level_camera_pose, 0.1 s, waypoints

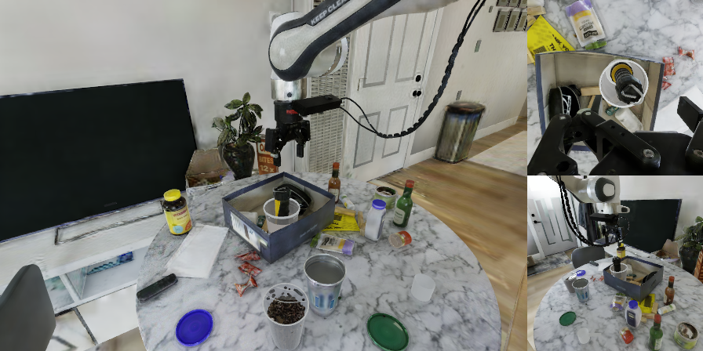R 57 283 642, 0 100 -5, -75 -3 -67, 88. Camera 591, -2 45 89, 100 5 0
R514571410500600495425497433088

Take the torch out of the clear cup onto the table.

R511572414501600498425499434088
